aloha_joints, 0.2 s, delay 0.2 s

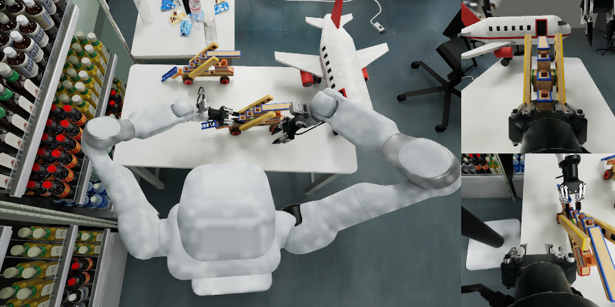R joints 96 40 -144 111 68 -9 -53, 369 -219 206, -2 46 -89, 99 -9 -7, 41. L joints -31 -61 96 -81 -78 -9 31, 515 -105 102, 2 -87 -50, -100 -2 -1, 31. Camera -27 -25 1216, 32 -1 -95, -6 -100 -1
[-0.548, -1.073, 1.678, -1.415, -1.354, -0.160, 0.545, 0.35, 1.682, 0.697, -2.513, 1.944, 1.187, -0.151, -0.918, 0.46]

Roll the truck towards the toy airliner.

[-0.533, -1.135, 1.660, -1.392, -1.374, -0.135, 0.518, 0.27, 1.682, 0.697, -2.513, 1.944, 1.187, -0.151, -0.918, 0.47]
